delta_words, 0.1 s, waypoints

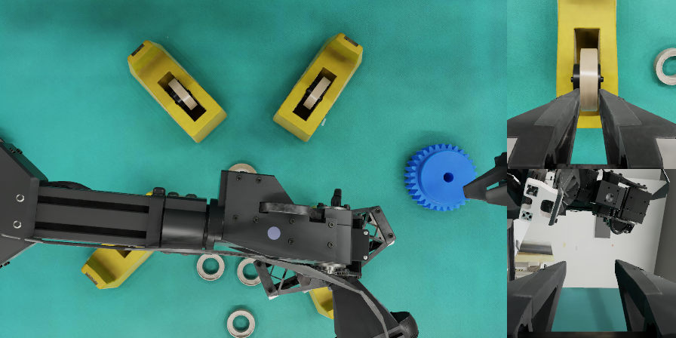R 240 487 -14, -96 -12 -24, 15 -99 -7, 36. L 83 605 -96, 8 97 -23, -91 -2 -41, 12. Camera 722, 0 100 2, 100 0 0

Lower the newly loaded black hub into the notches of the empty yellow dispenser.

R left 2 down 3 away 3 tipnear 1 tipright 1 open 1 L left 1 near 2 tipnear 1 close 12
